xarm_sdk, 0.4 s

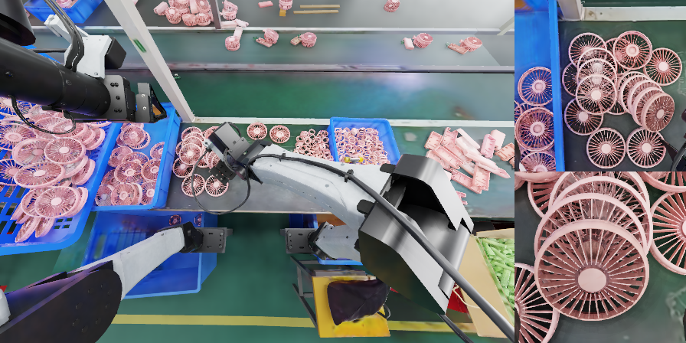R 262 105 74, 33 44 -83, 80 -60 0, 98. L 277 257 305, 48 0 -88, 0 -100 0, 98. Camera 50 -5 554, 35 0 -94, 1 -100 0
right.set_servo_cartesian([261.9, 105.4, 74.4, 179.7, -33.4, 53.6])
right.set_gripper_position(850)
left.set_servo_cartesian([277.2, 256.6, 305.2, -180.0, -28.7, 0.1])
left.set_gripper_position(850)

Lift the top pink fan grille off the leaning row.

right.set_servo_cartesian([262.9, 110.4, 69.9, 179.7, -33.7, 53.5])
left.set_servo_cartesian([277.2, 256.6, 305.2, -180.0, -28.7, 0.2])
